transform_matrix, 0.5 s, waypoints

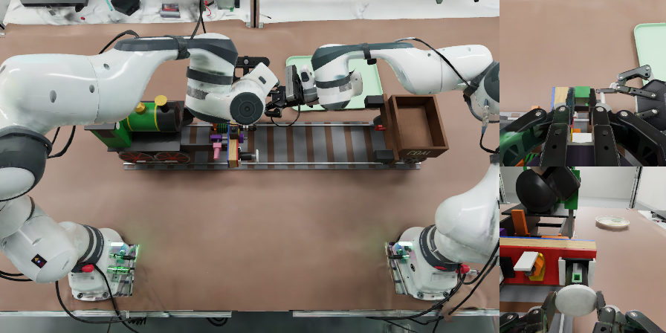R 492 7 137, 4 93 -37, 100 -1 9, 46. L 475 42 255, 69 3 -73, 1 -100 -4, 15. Camera -92 21 1039, 35 1 -94, 0 -100 -1
right matrix: -0.076 0.996 0.045 0.492 0.377 -0.013 0.926 0.007 0.923 0.087 -0.374 0.137; gripper: 0.046
left matrix: 0.726 0.012 0.688 0.475 -0.015 -0.999 0.034 0.042 0.688 -0.035 -0.725 0.255; gripper: 0.015

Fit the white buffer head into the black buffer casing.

right matrix: -0.076 0.996 0.045 0.492 0.376 -0.013 0.927 0.012 0.924 0.087 -0.373 0.135; gripper: 0.005
left matrix: 0.707 0.025 0.707 0.483 0.001 -0.999 0.034 0.030 0.707 -0.024 -0.707 0.226; gripper: 0.000
